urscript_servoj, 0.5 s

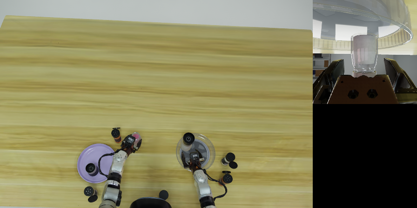R joints -4 -27 17 16 27 7 7, 334 -170 65, 86 23 -46, -25 97 0, 61. L joints -28 9 -5 51 -2 2 -20, 397 98 52, 80 -36 -48, 40 92 -2, 49. Camera 21 -2 1218, 44 0 -90, 5 -100 2
servoj([-0.0632, -0.4799, 0.2976, 0.2721, 0.4636, 0.1248, 0.1153]) # right
rq_move(59) # right
servoj([-0.4908, 0.1566, -0.0847, 0.8957, -0.0311, 0.0283, -0.3420]) # left
rq_move(99) # left

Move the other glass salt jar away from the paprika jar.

servoj([-0.3547, 0.1952, -0.1904, 0.3227, -0.0250, 0.4294, -0.4354]) # left
rq_move(236) # left
